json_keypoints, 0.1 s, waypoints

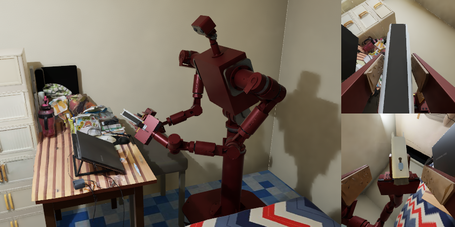R 563 -96 192, 55 74 39, 58 0 -82, 74. L 614 -39 220, 50 -80 33, -61 -5 79, 39. Base. Camera 1028 1526 841, -35 -87 -34, -93 37 0
{"right": {"points": [497.4, -185.5, 144.9, 535.7, -96.7, 230.0, 590.0, -96.3, 153.5]}, "left": {"points": [553.7, 56.5, 180.3, 596.0, -40.8, 243.5, 631.5, -37.9, 197.1]}, "base": [0.0, 0.0, 0.000]}

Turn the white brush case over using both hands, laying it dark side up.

{"right": {"points": [487.7, -227.8, 137.6, 525.9, -138.4, 222.2, 580.6, -138.8, 145.7]}, "left": {"points": [562.7, 52.5, 177.5, 607.8, -54.0, 211.0, 620.9, -51.3, 196.2]}, "base": [-0.8, -0.4, -0.001]}
